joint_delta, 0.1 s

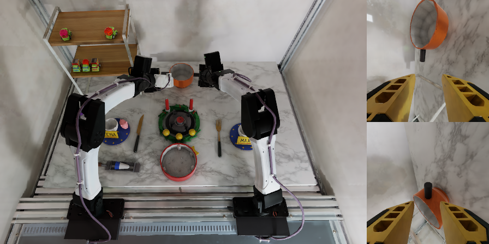R joints 20 133 105 -15 0 104, 592 -109 98, 70 23 -68, -70 4 -71, 43. L joints -19 121 91 -11 3 74, 541 95 126, 68 -31 -66, -71 -5 -71, 43. Camera -109 -6 850, 50 -1 -86, -1 -100 1

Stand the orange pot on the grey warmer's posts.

R500500500500500500501 L502515524483494510501
